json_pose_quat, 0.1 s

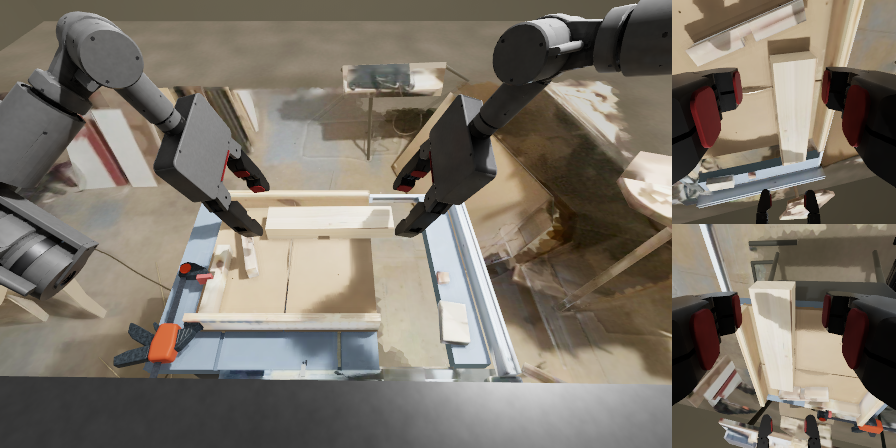R 667 -160 143, 20 28 -94, -98 4 -20, 106. L 663 204 141, 19 -28 -94, 98 -7 21, 106. Base. Camera 137 0 740, 62 1 -78, 1 -100 0
{"right": {"position": [0.667, -0.160, 0.143], "rotation": [0.172, -0.693, 0.699, 0.026], "gripper": 0.106}, "left": {"position": [0.663, 0.204, 0.141], "rotation": [0.169, 0.729, 0.662, -0.026], "gripper": 0.106}, "base": [0.000, 0.000, 0.000]}

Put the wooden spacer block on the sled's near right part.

{"right": {"position": [0.598, -0.213, 0.098], "rotation": [0.080, -0.689, 0.720, 0.015]}, "left": {"position": [0.663, 0.205, 0.141], "rotation": [0.169, 0.729, 0.663, -0.026]}, "base": [0.000, 0.000, 0.001]}
